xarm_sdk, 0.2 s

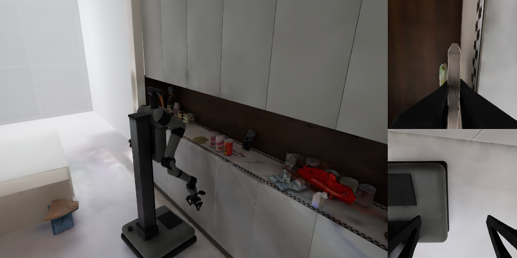R 180 -271 -429, 8 0 -100, 0 -100 0, 89. L 387 336 31, 94 -34 -1, -1 -1 -100, 12. Base. Camera -946 -1529 849, 62 70 -34, 75 -66 0
right.set_servo_cartesian([180.0, -271.3, -428.9, 179.8, -4.4, -0.1])
right.set_gripper_position(844)
left.set_servo_cartesian([387.0, 336.3, 30.6, -90.5, -0.8, -110.1])
left.set_gripper_position(114)
base.move(0.0, 0.0, 0.0)

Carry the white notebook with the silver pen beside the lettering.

right.set_servo_cartesian([179.8, -271.4, -429.0, 179.9, -4.4, 0.0])
left.set_servo_cartesian([387.3, 337.7, 33.7, -90.4, -0.2, -110.1])
left.set_gripper_position(0)
